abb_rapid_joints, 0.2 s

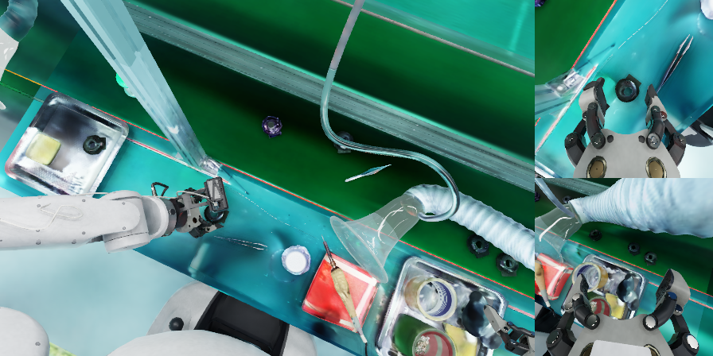R joints -105 -65 136 -112 -33 -46 65, 349 -444 173, 73 32 -61, 38 -92 -2, 121. L joints 53 -18 -9 -121 44 9 -22, 288 186 39, 40 -43 -81, -77 -63 -5, 66. Camera 231 25 907, 20 9 -98, 40 -92 0
T_ROB_R: MoveAbsJ [-105.1,-64.5,135.6,-112.3,-33.1,-45.6,64.9], vmax, fine, tool0;
T_ROB_R: g_MoveTo 120.6;
T_ROB_L: MoveAbsJ [53.0,-18.3,-9.3,-120.7,43.6,9.2,-22.0], vmax, fine, tool0;
T_ROB_L: g_MoveTo 66.3;

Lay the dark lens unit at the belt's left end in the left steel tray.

T_ROB_L: MoveAbsJ [53.3,-19.1,-8.9,-119.5,44.1,9.1,-21.4], vmax, fine, tool0;
T_ROB_L: g_MoveTo 68.1;
